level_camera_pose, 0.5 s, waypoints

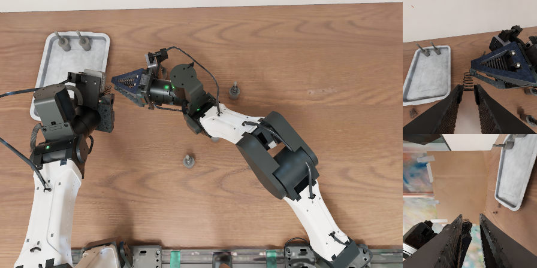R -225 721 379, -98 -1 19, 0 100 1, 31. L -249 710 338, 16 61 77, 98 1 -21, 17. Camera 895, -3 94 33, 100 3 0
R444680345402499519500600501031 L438677335516561577598501479017

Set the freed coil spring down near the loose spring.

R467679344401495513502587549031 L406694319488571569598499518012
